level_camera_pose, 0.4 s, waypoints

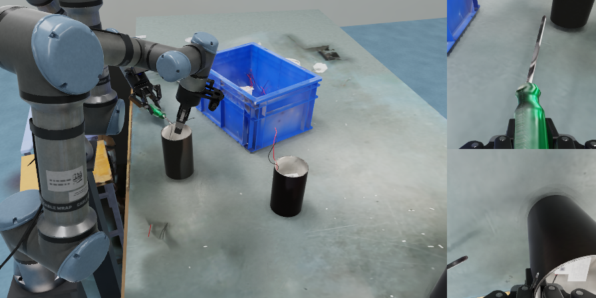R -144 694 1011, -31 95 3, -9 0 -100, 7. L -267 784 1277, 50 65 -57, -75 0 -66, 33. Camera 839, 0 61 79, 100 0 0
R464674503469595503491500400007 L433696569550565443425500434033

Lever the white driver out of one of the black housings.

R469673501473595515451500413000 L435674564545573448441480421000
